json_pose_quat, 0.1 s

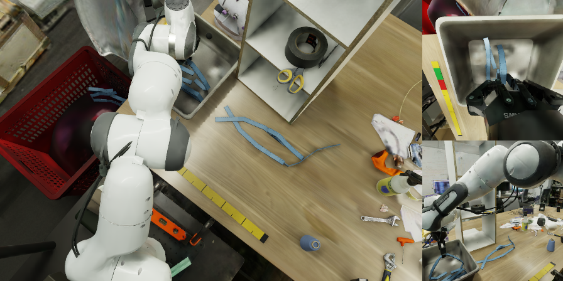R 643 358 165, 0 -1 -100, 100 -1 0, 19. Camera 224 -94 1320, 19 15 -97, 64 -77 1
{"arm": {"position": [0.643, 0.358, 0.165], "rotation": [0.002, 0.711, 0.704, -0.005], "gripper": 0.019}}

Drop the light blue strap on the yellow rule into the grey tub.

{"arm": {"position": [0.642, 0.359, 0.166], "rotation": [-0.001, 0.708, 0.706, -0.002], "gripper": 0.032}}
